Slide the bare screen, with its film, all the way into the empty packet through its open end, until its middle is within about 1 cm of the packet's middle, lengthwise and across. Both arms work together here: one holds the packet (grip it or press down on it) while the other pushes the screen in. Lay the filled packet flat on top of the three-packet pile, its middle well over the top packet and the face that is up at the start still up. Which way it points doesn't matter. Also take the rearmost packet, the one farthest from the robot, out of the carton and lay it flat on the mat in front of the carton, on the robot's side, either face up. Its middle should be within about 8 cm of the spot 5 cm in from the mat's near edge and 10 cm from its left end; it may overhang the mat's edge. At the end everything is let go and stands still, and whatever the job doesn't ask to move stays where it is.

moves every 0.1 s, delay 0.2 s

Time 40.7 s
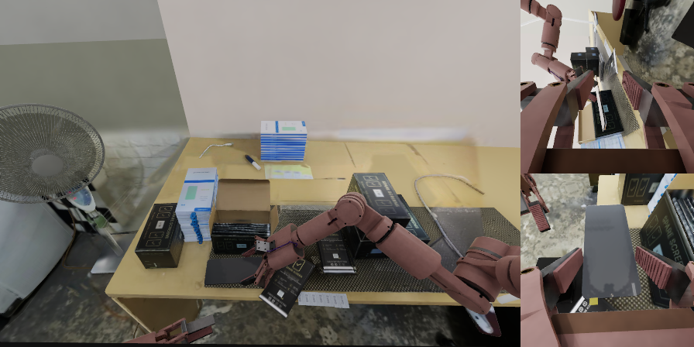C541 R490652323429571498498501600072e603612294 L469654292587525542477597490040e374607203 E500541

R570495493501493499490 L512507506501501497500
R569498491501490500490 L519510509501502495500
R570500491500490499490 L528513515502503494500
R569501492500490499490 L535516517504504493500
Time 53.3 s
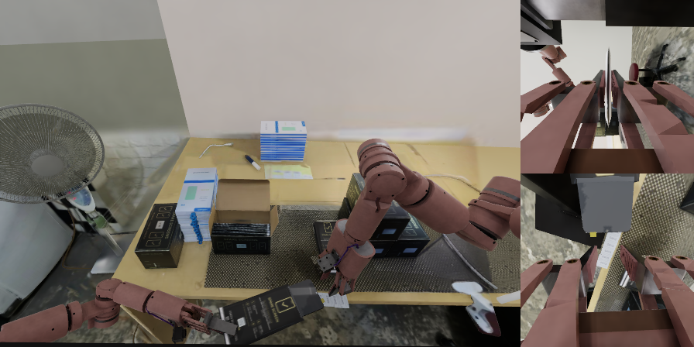C541 R539646310493600497467500595034e602592313 L483648287596500472500600500008e365622264 E500541

R495505497
R490503496
R486501495
R483499494
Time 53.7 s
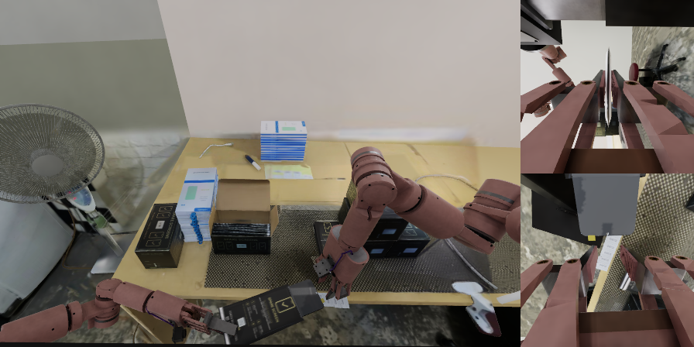C541 R537649309494600497467501595034e599593312 L483648287596500472500600500008e365622264 E500541

R482499494
R482500494
R482500493
R484500493
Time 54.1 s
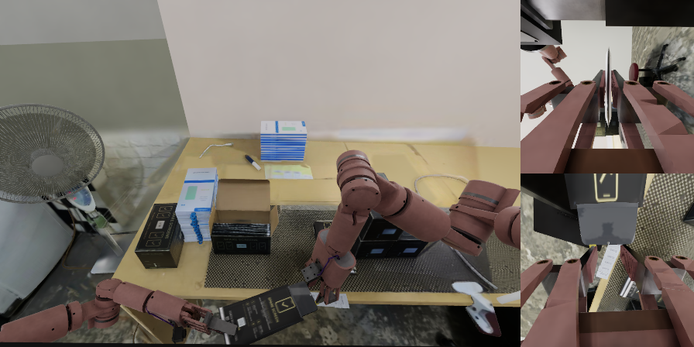C541 R529649307494600497467501595034e592594311 L483648287596500472500600500008e365622264 E500541

R486500494
R489500496
R491500497
R494500498
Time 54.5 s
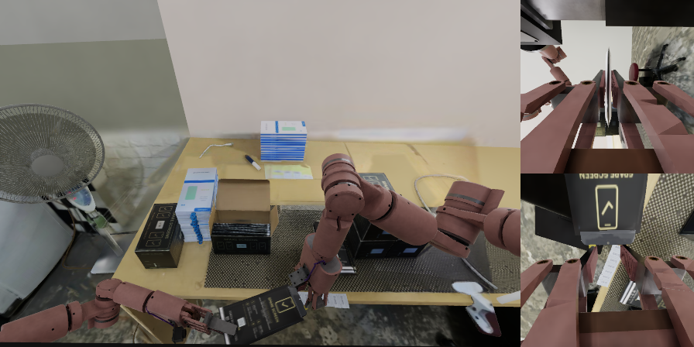C541 R523649304494600497467501594034e587593310 L483648287596500472500600500008e365622264 E500541

R496500499
hold
hold
hold
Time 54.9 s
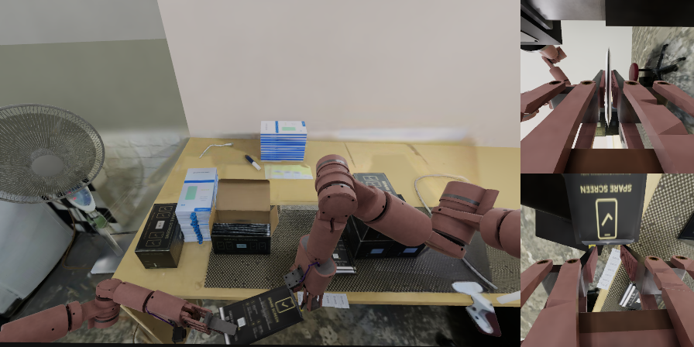C541 R521649304494600497467501595034e585593310 L483648287596500472500600500008e365622264 E500541

hold
R505500501
R510500503
R516502505 L500499500
R522503506500501501500 L500499499
R524507502499505507540 L499493498501499499494
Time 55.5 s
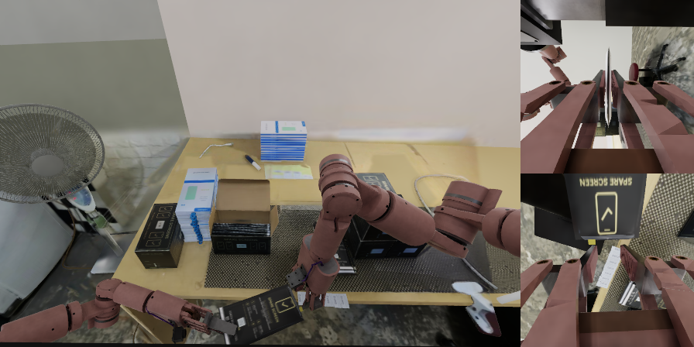C541 R525649305493600497467500594034e590594310 L483648287596500472500600500008e365622263 E500541

R524512498498507512540 L499488497
R519518491496509517535 L496485498502496496494
R514521485496512521517 L492483501504492494494
R514523482496512521506 L487486507506488491494
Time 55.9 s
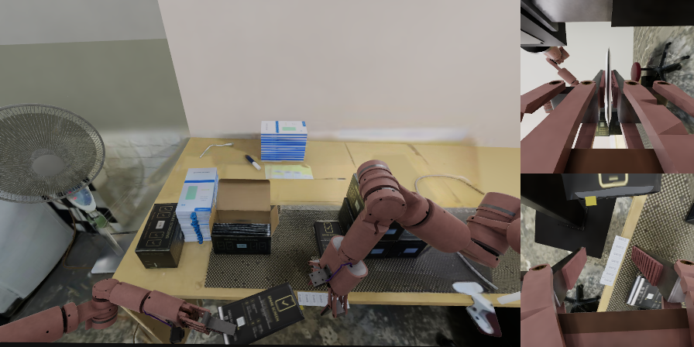C541 R533654304474597496476498597075e612601303 L482643286597498475503600503008e364622259 E500541

R513523481495512520500 L484488511508486488494
R519527478495513517500 L484491513507485488494
R520528474497512515500 L485491514507485488494
R528533468498512510500 L484490514507486488494
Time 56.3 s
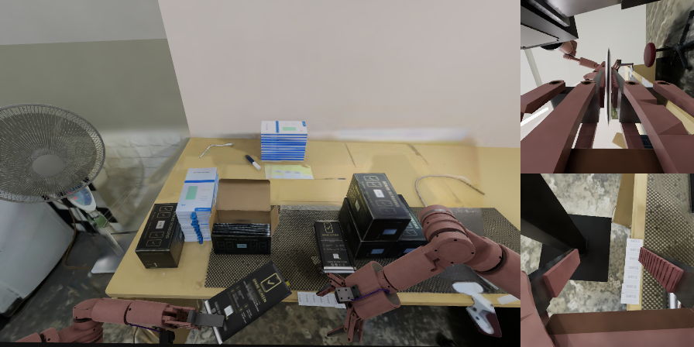C541 R536662296443582499496498600080e643607280 L476637290598483493518597517008e365623246 E500541

R532537462498511506500 L484490513507486488494
R530533464498509502500 L486492511507487490494
R526527469498507500500 L489493511506489491494
R517518479499505501500 L492495508503493494494
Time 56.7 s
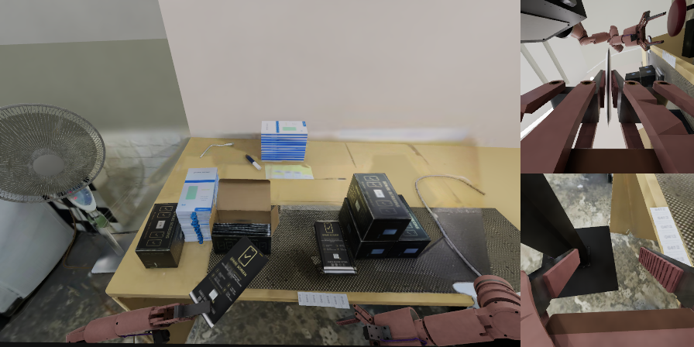C541 R548676282435575508513500599080e661600254 L469633296593466510529590533008e372624239 E500541

R511512487499503500500e504493482 L495498505502495497494
R506506493e501498489 L498499502501498498494
R502502497
hold
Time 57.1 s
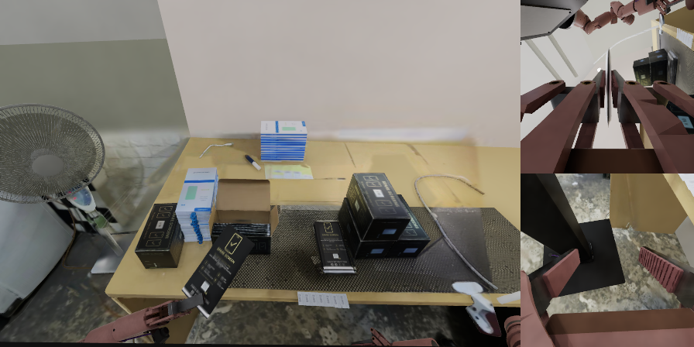C541 R553681276435575510517501598080e665596245 L467631298590459516533586539008e376625237 E500541

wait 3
B501495500
B501490499
B502486499
B502482499
B503480499
B503479499
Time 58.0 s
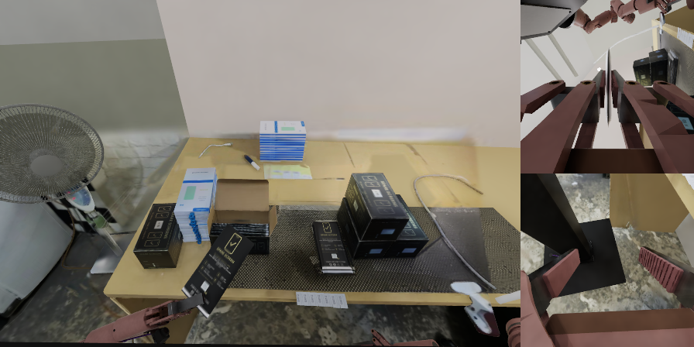C541 R554681276435575510517501598080e666596245 L468631298590459516533586539008e377625237 E500541

B503479499
B503479499
B503479498
B503479499
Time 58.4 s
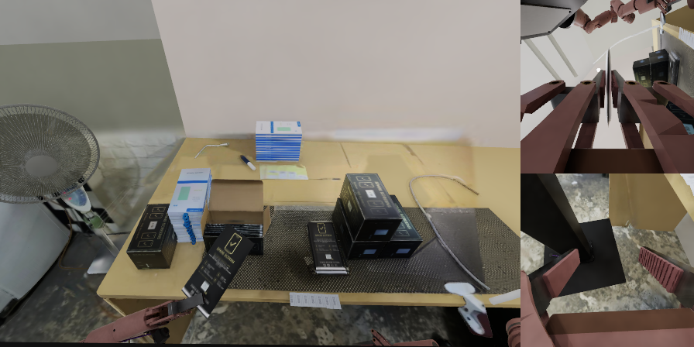C541 R556679277435575510517501598080e667594246 L469629299590459516533586539008e378623238 E500541

B503479499
B503479499
B503479498
B503479498
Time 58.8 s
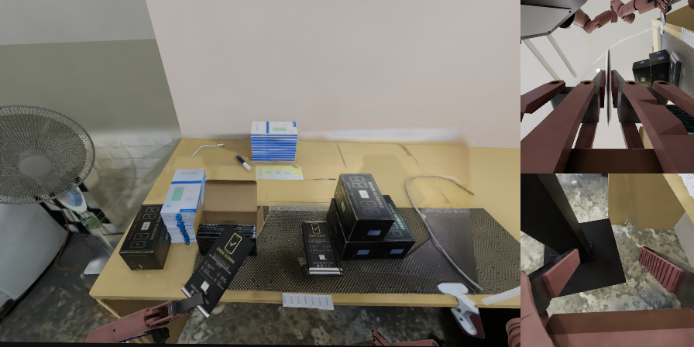C541 R555682276435575511518501598080e667597245 L469632299590459516533586538008e378626238 E500541

B503479498
B503479499
B503479499
B503480499
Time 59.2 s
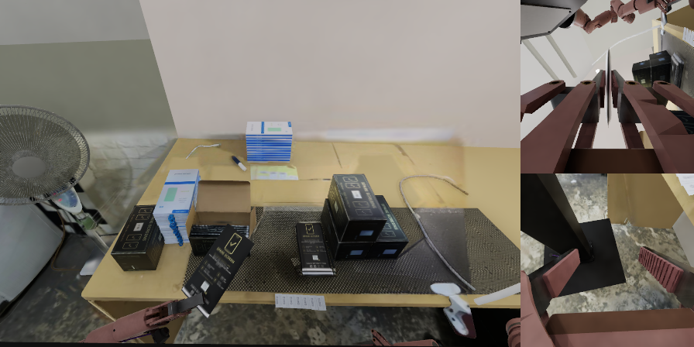C540 R555678277435575511518501598080e667593246 L469628299590459516533586539008e378622239 E500541

B504480499
B504480498
B504479498
B503479498
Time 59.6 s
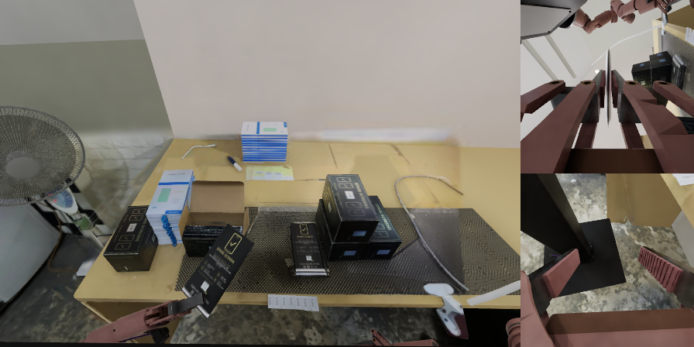C541 R557681276435575511517501598080e669596244 L471631298590459516533586539008e380624237 E500541

B503479499
B503479499
B503479499
B503479499
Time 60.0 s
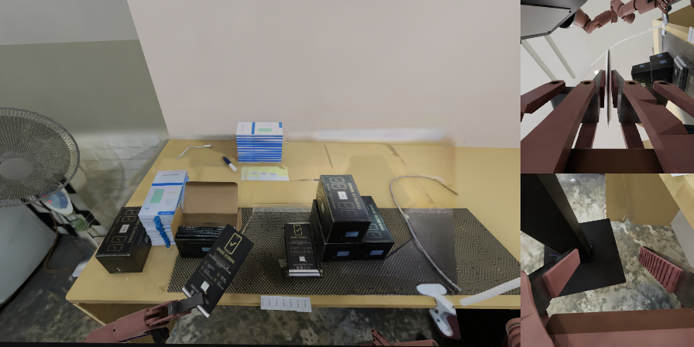C541 R559680275435575510516501599080e671595245 L473630296590459517532586539008e382623234 E500541

B503479499
B503479498
B503479498
B503479498
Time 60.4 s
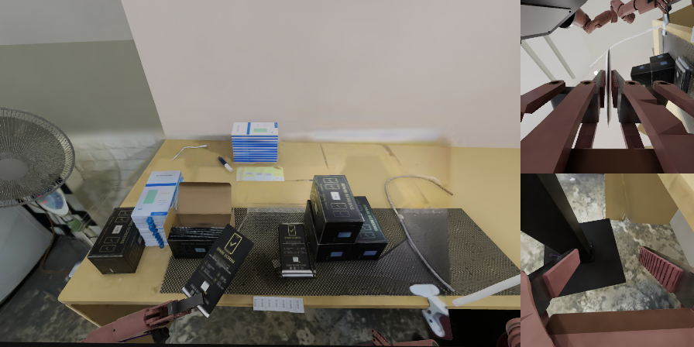C541 R557680277435575511518501598080e669595245 L471630299590459516533586538008e379624239 E500541

B503479499
B503479499
B504480499
B504480498
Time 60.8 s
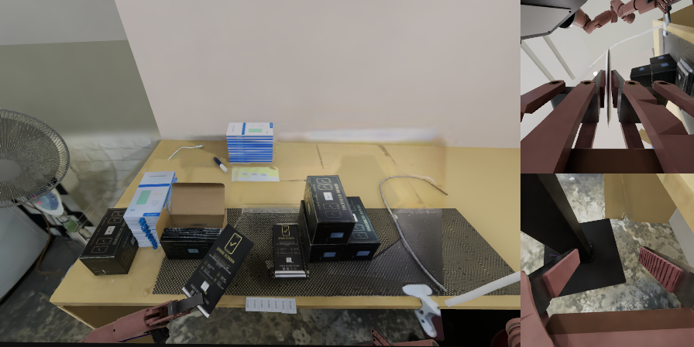C540 R560679276435575510517501598080e672593244 L474629298590459516533586539008e383622237 E500541

B504480498
B503479499
B503479499
B503479499
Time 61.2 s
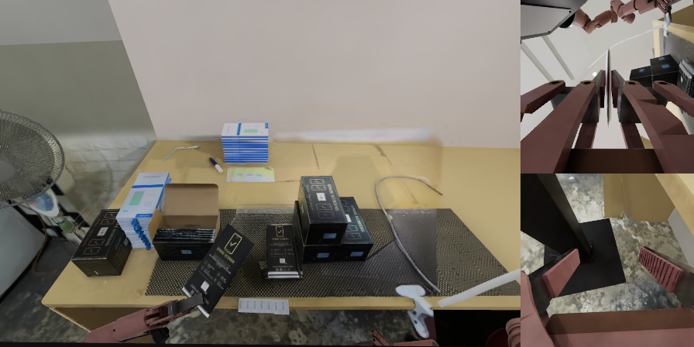C540 R555681280435575510517501599080e667595249 L469631301590459516532586539008e378624240 E500541

B502484499
B502489499
B501493499
hold
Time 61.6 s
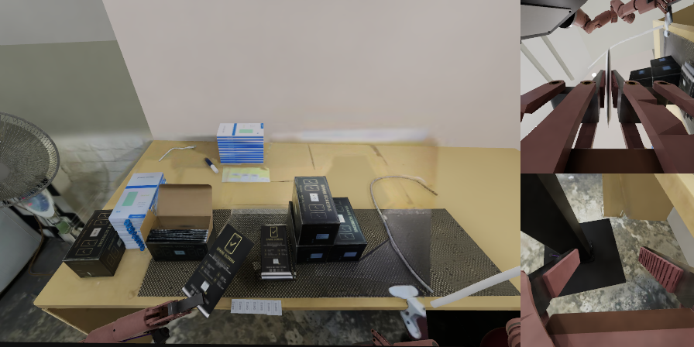C541 R555679277435575511519501598080e666594244 L469630300590459515533586538008e377623241 E500541

hold
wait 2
L504502501499498501494
L507505502497497502494
L514510505493494503494
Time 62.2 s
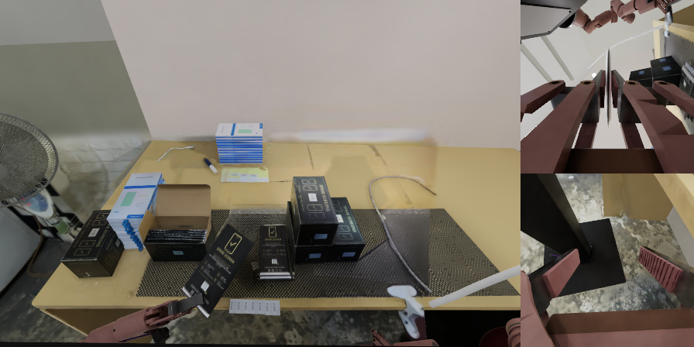C540 R555681282435575511518501598080e666595250 L469631306590459517532587538008e378624244 E500541

L522514507490491505494
L528518509487489506494
L532522511485487507494
L532521510485487507494
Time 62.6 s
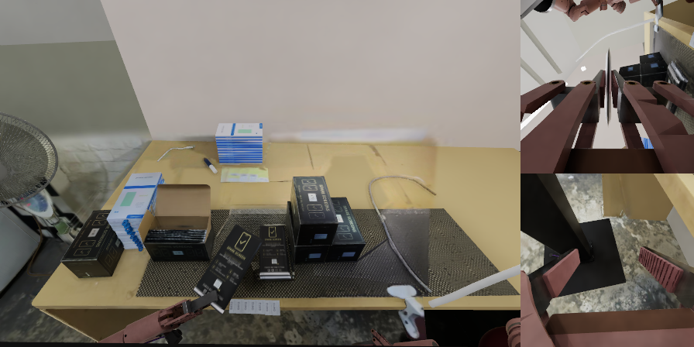C541 R555681282435575511518501598080e666595250 L479638309590470533520594528008e386622234 E500541

L532520510485487507494
L530520511485488507494
L529519511486488506494
L524518514490491505494
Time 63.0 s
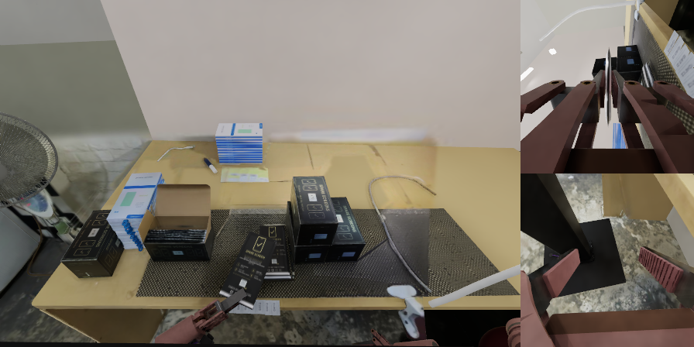C541 R555681282435575511518501598080e666595250 L493647314583491555505600509008e400617222 E500541

L521518518492493503494e518501506
L515518522496496502494e507510518
L511518524
L507514523
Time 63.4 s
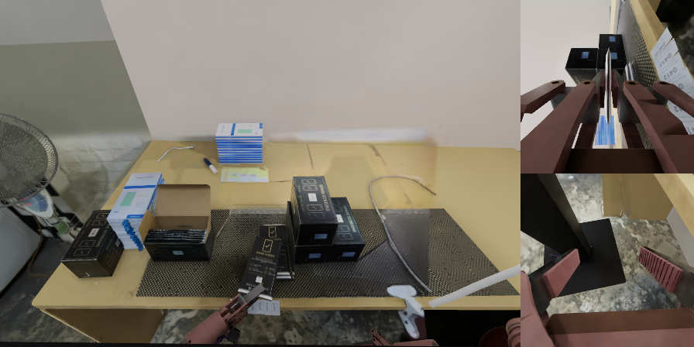C541 R555681282435575511518501598080e666595250 L502656320577504563498600496008e411616221 E500541

L505509518
L503505512
L502502507e492506507
L501500503e491504503
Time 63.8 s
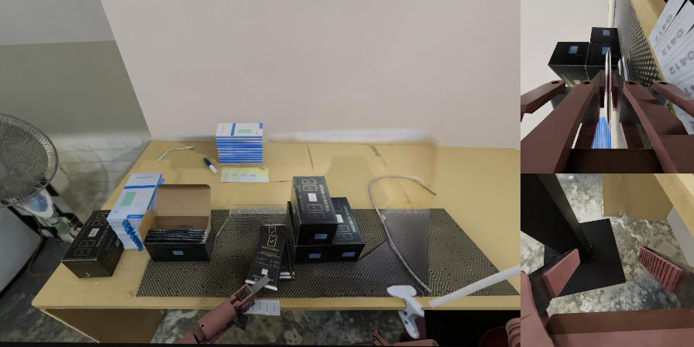C541 R555681282435575511518501598080e666595250 L504661328577504564498600497008e412619229 E500541

L501500499
hold
hold
L500500500498500501524
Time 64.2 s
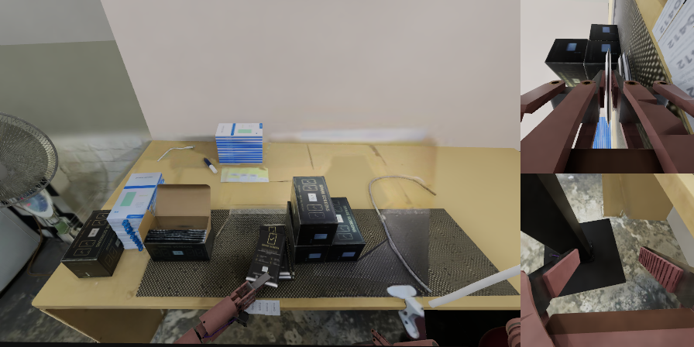C541 R555681282435575511518501598080e666595250 L504661330577504564498600496008e411620230 E500541

L500500500497500503524
L501499500497500505518
L501499501495500507500
L501499501493500509500
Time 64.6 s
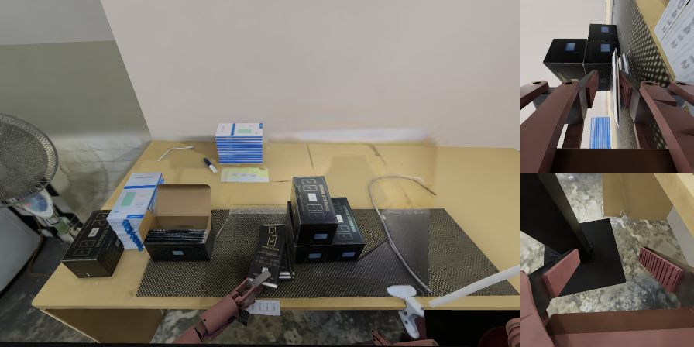C541 R555681282435575511518501598080e666595250 L505660330576511564492599492030e409620229 E500541

L500499500492500510500
L501500499493500509500
L501504498494500508500
L500506498494500508500
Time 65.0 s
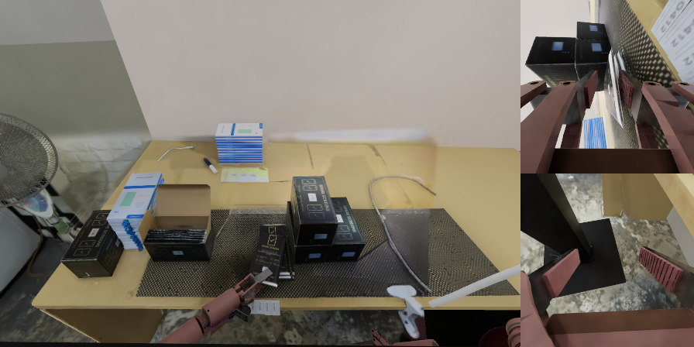C541 R555681282435575511518501598080e666595250 L505662330573529562478596482030e404622229 E500541

L500508497493500508500
L499505491495500505500e498501499
L497502485497500504500e501496488
L494502482497499502500
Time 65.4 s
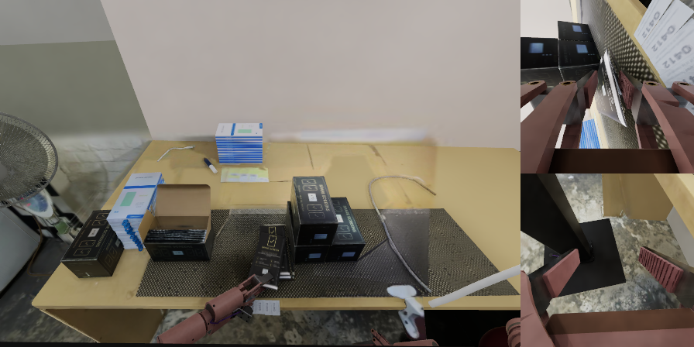C541 R555681282435575511519501598080e666595249 L505665327570541559468591475030e401622230 E500541

L494500480
L495502485
L496501491
L497500496
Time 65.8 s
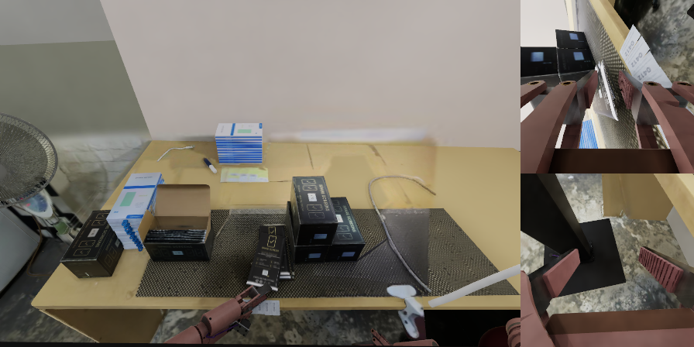C541 R555681282435575511518501598080e666595250 L503666320570543558467590473030e400620225 E500541

L498500499
hold
hold
hold
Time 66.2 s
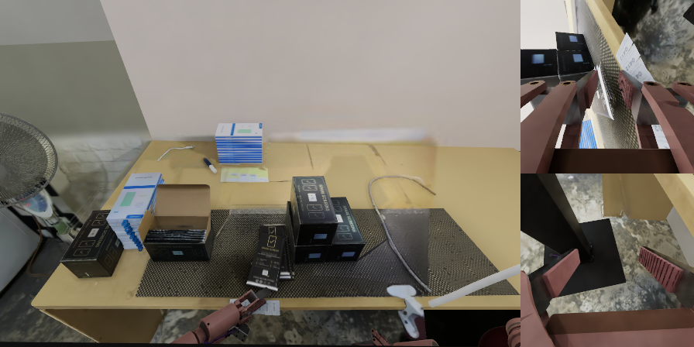C541 R555681282435575511518501598080e666595250 L503665319570542558467591473030e400620224 E500541

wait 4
L499500500
L498500500
L495500501500500500471
L493500502500500500471
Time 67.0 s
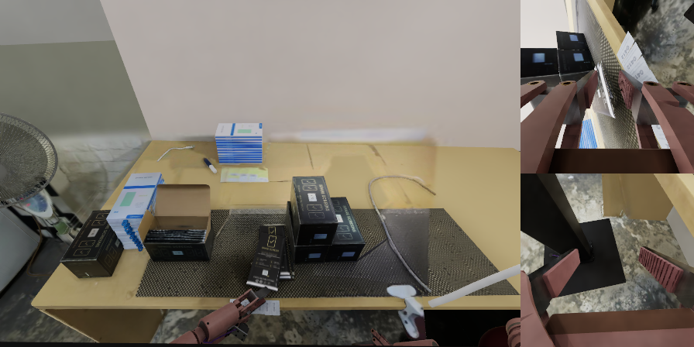C541 R555681282435575511518501598080e666595250 L502665320569542558467591473030e400620224 E500541

L494500503500500500483
L496500505
L499500509
L501500512
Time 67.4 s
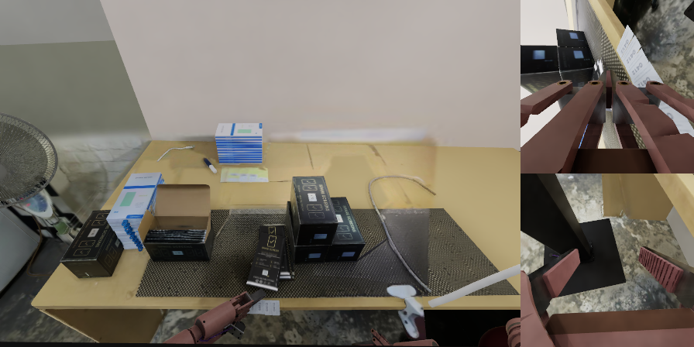C541 R555681282435575511518501598080e666595250 L500664321569542558467591473000e398621226 E500541

L502500513
L503500513
L503500513
L503499513
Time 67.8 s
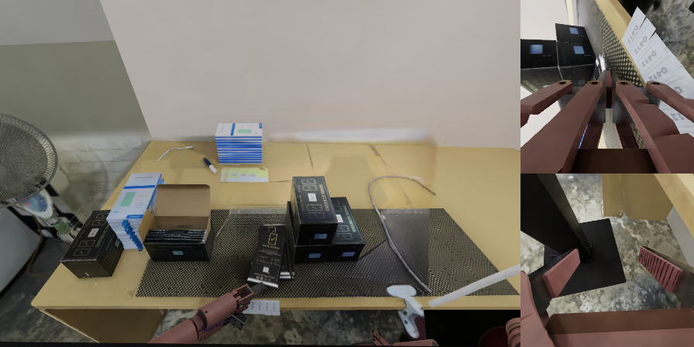C541 R555681282435575511518501598080e666595250 L501664326569542558467591473000e398623230 E500541

L502499510
L501500506
L500500503
hold
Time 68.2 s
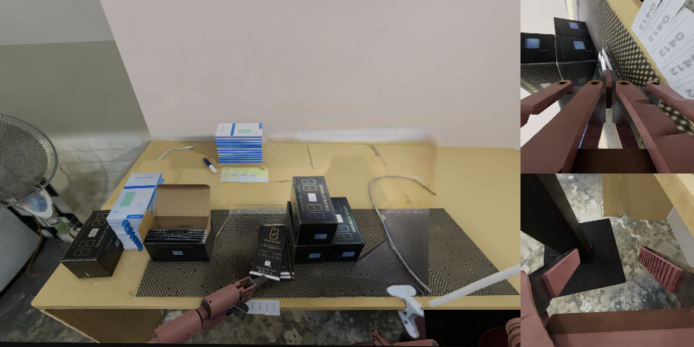C541 R555681282435575511518501598080e666595250 L502664330569542558467591473000e398624234 E500541

hold
hold
L499497498
L498493496499499500500
L494489495494497500500
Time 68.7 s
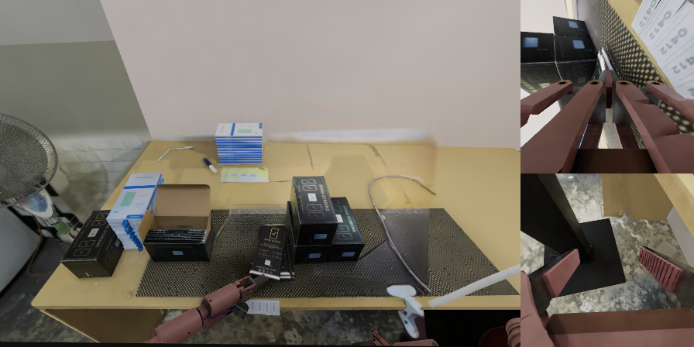C541 R555681282435575511518501598080e666595250 L502664331569542559467591473000e398625235 E500541

L490486495490496499500
L483484499483493498500
L478483501477490498500
L477483503475488498500
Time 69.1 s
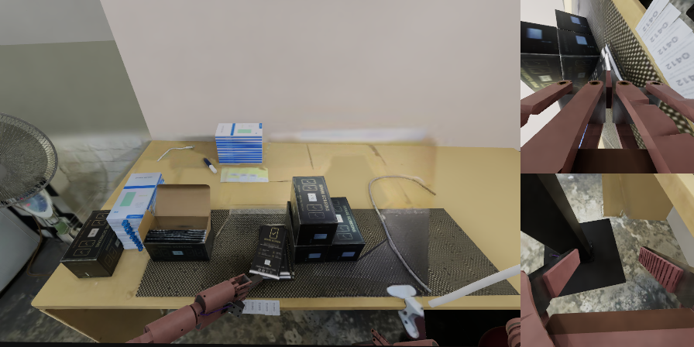C541 R555681282435575511518501598080e666595250 L496660329564553555470584455000e399625236 E500541

L478483505474487497500e537502523
L478483507475488497500
L478484507476489497500
L479483507475488497500
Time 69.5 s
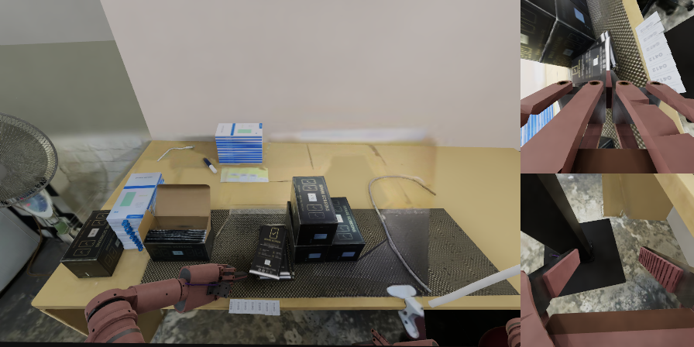C541 R555681282435575511518501598080e666595250 L485654329556572541482559421000e410625247 E500541

L477483508473487497500e521495564
L477481509473487497500e509492569
L474482511475488498500
L475485509475487498500
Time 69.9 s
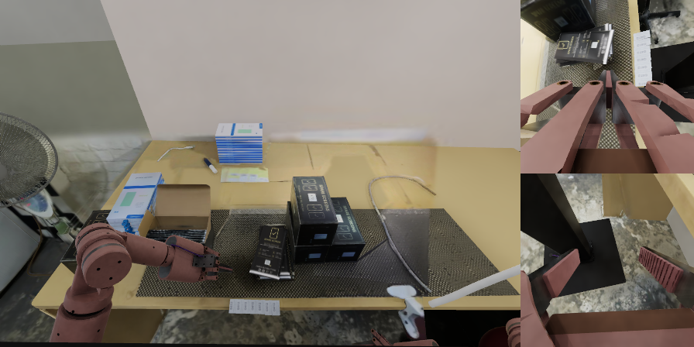C541 R555681282435575511518501598080e666595250 L474649331552583518501520402000e423622268 E500541

L479484508476488498500e498483550
L478484509476489499500e486484550
L474486509476490500500
L474486516484495503500
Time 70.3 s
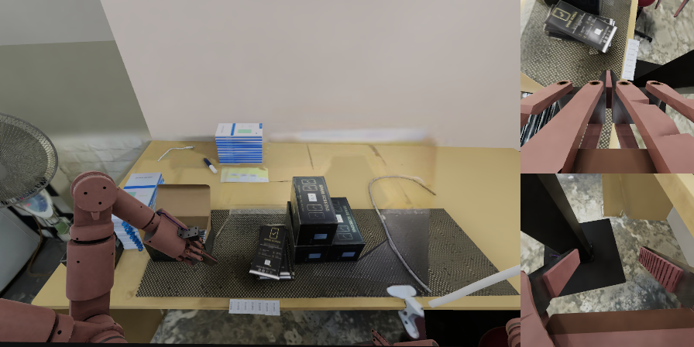C540 R555681282435575511518501598080e666595250 L463642333553584491522476405000e424613293 E500541

L475487521491502506500
L476490526500509510500e470481540
L476492530507513513500e467481537
L474495532509516515500
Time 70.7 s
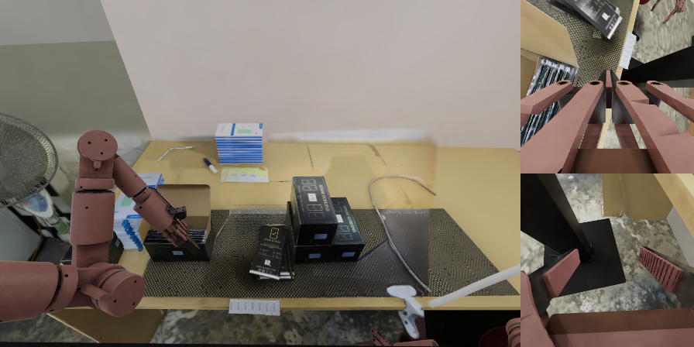C540 R555681282435575511518501598080e666595250 L454637341545587480521468408000e418605308 E500541

L475496534510518515500
L481500531507514511500
L486504528505509508500
L491506521502505505500e486485513
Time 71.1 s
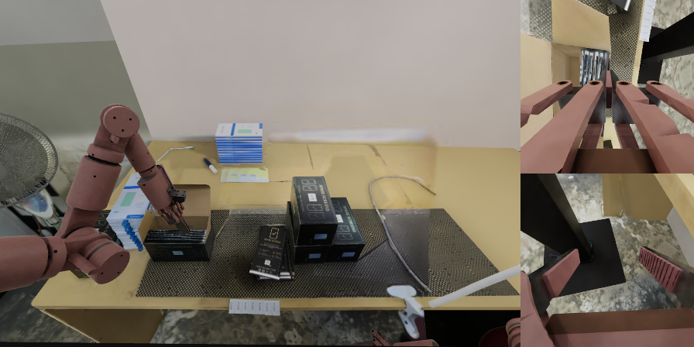C540 R555681282435575511518501598080e666595250 L445636355522596484503483402000e409596321 E500541

L497507515e488489510
L497506511
L499505506
L500502503
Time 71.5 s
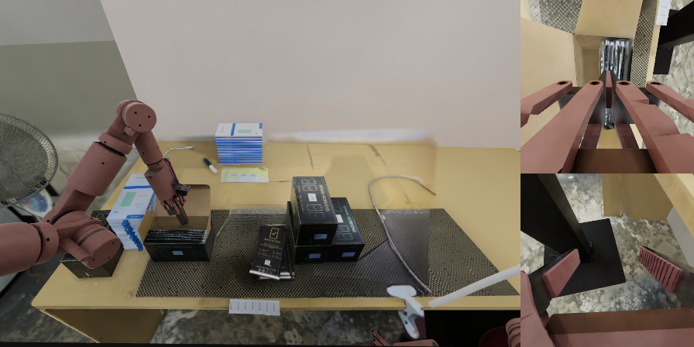C540 R555681282435575511518501598080e666595250 L442639362517597485499485401000e405591325 E500541

hold
hold
hold
hold
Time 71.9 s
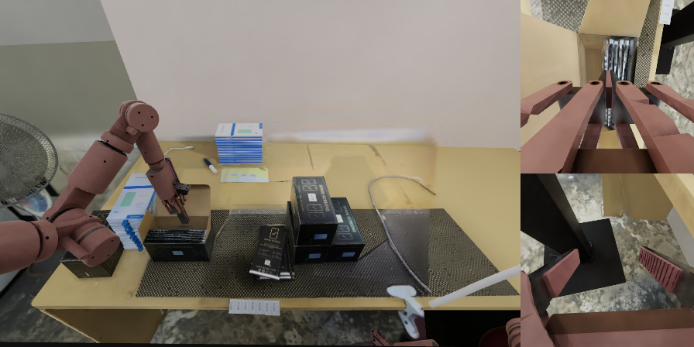C540 R555681282435575511518501598080e666595250 L443640363517597485499485401000e404590325 E500541

L500503498
L500506496
L500510492
L499513489
L499511491
L500508493
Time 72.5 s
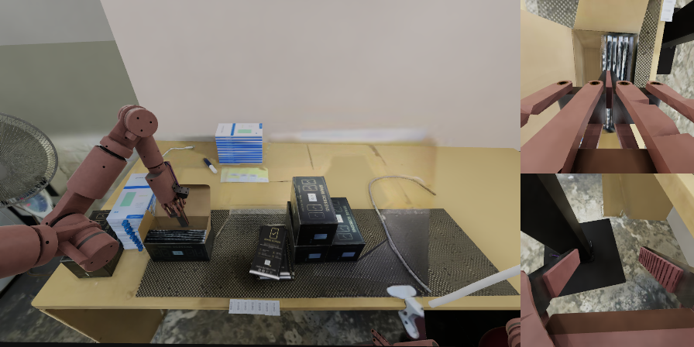C540 R555681282435575511518501598080e666595250 L442644360517597485499485401000e404594324 E500541

L500504497
hold
hold
hold
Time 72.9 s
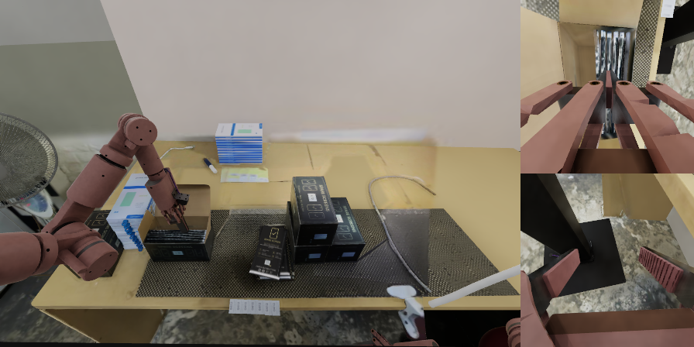C540 R555681282435575511518501598080e666595250 L442645359517597485499485401000e403596322 E500541

L500501500
L500502500
hold
L500502500
L500502500
hold
L500502500
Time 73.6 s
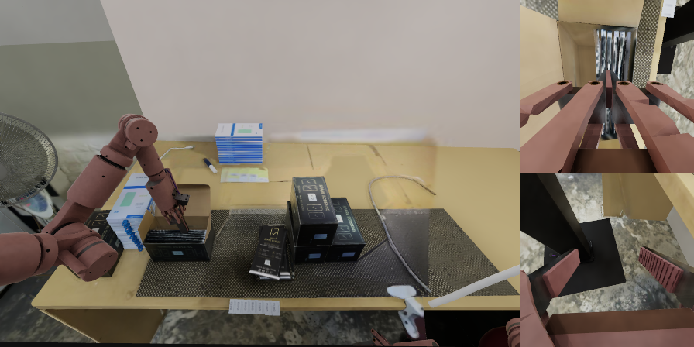C540 R555681282435575511518501598080e666595250 L442646359517597485499485401000e403596322 E500541

L500503500
hold
L500502500
L500502500
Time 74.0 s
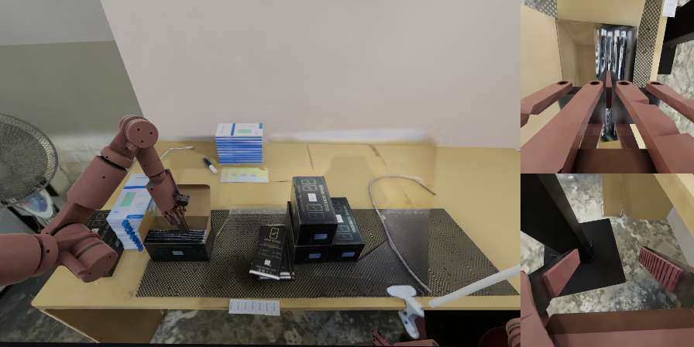C540 R555681282435575511518501598080e666595250 L442646359517597485499485401000e403597322 E500541

hold
L500502500
L500503500
L500503500
L500503500
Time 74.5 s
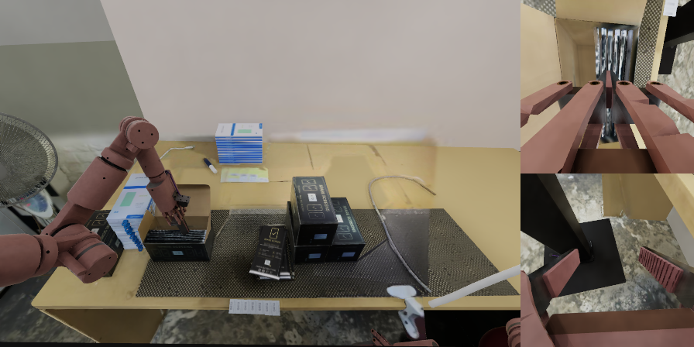C540 R555681282435575511518501598080e666595250 L442647359517597485499485401000e403597321 E500541

hold
L500502500
L500502500
hold
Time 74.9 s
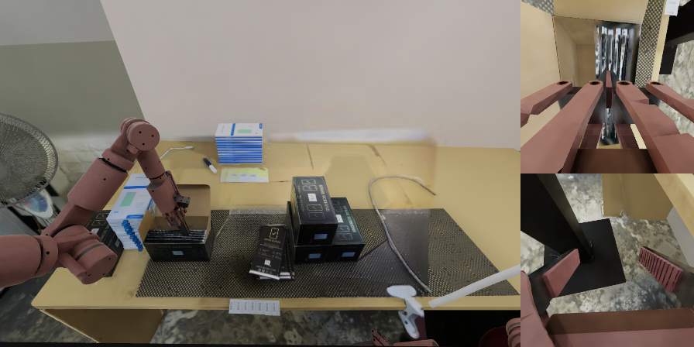C540 R555681282435575511518501598080e666595250 L442648359517597485499485401000e403597321 E500541

L500502500
L500503500
hold
L500500500
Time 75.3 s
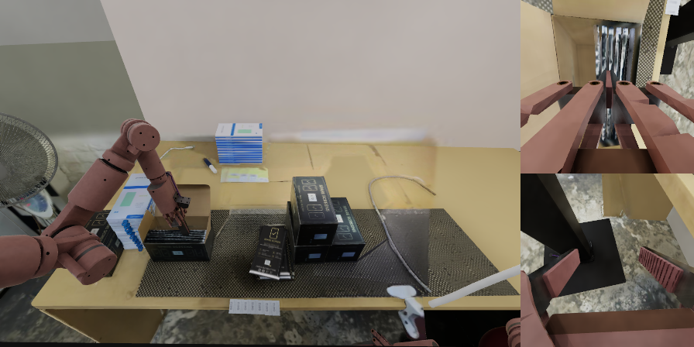C540 R555681282435575511518501598080e666595250 L442649359517597485499485401000e403597321 E500541

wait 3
L500500498
L500501496
L500502495
L500501494
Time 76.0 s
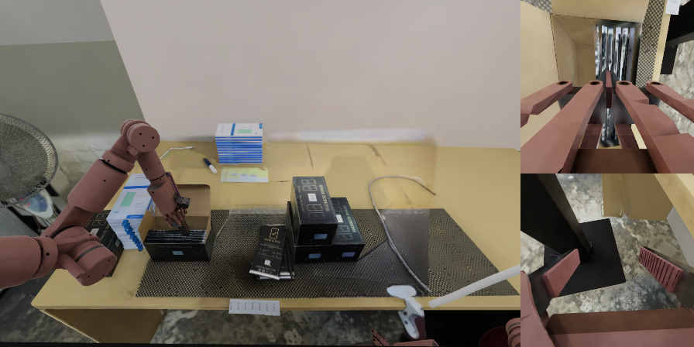C540 R555681282435575511518501598080e666595250 L442649358517597485499485401000e403598321 E500541

L500501496
hold
L500499500
L500498500
